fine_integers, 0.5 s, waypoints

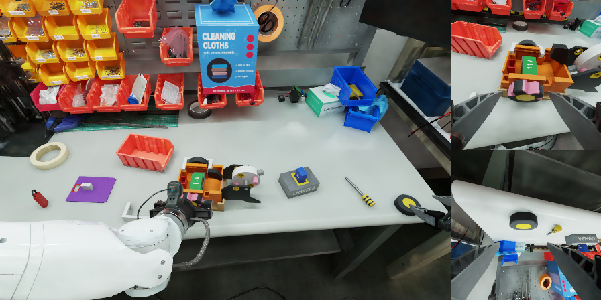R 394 -572 73, 81 18 -56, -22 98 0, 83. L 464 71 67, 72 -20 -67, -18 -98 10, 79. Camera 96 17 658, 68 -8 -73, -12 -99 0
39395,-57172,7271,-2371,21563,1230,8309,46422,7108,6656,27191,-1807,11926,7851

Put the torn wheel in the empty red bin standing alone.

39408,-57148,7265,-2375,21573,1229,8334,47020,6931,5744,27193,-1811,11927,3860
